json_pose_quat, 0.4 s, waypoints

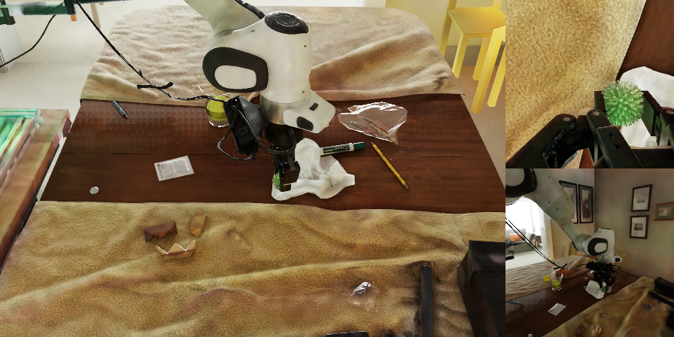R 680 -19 87, 2 2 -100, -28 96 1, 36. Camera 661 -840 834, -4 75 -66, 100 5 0
{"arm": {"position": [0.680, -0.019, 0.087], "rotation": [0.012, -0.141, 0.990, 0.008], "gripper": 0.036}}

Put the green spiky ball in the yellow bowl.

{"arm": {"position": [0.639, 0.150, 0.128], "rotation": [0.000, -0.135, 0.991, 0.002], "gripper": 0.000}}
